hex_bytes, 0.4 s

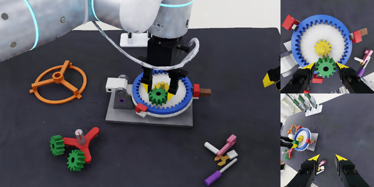R 318 517 476, -42 89 19, 91 40 12, 39. L 32 571 502, -7 99 -15, 88 0 -47, 53. Camera 686, -2 75 66, 100 3 0

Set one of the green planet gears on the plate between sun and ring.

80080080080080080086D80D805848800800800DA8
